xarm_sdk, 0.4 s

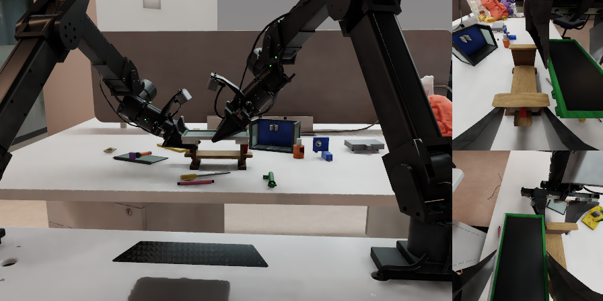R 393 1 95, -3 71 -70, 100 4 0, 76. L 467 67 57, 3 -87 -49, -100 -3 0, 57. Camera -474 -85 264, 97 8 -23, 8 -100 0
right.set_servo_cartesian([393.4, 0.8, 95.3, 179.9, -45.3, 92.4])
right.set_gripper_position(739)
left.set_servo_cartesian([467.4, 66.6, 57.2, -179.5, -60.5, -88.9])
left.set_gripper_position(552)

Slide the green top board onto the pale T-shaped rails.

right.set_servo_cartesian([393.5, 0.9, 95.5, 179.9, -45.4, 92.4])
right.set_gripper_position(342)
left.set_servo_cartesian([469.2, 67.5, 55.1, -179.6, -59.6, -88.3])
left.set_gripper_position(148)
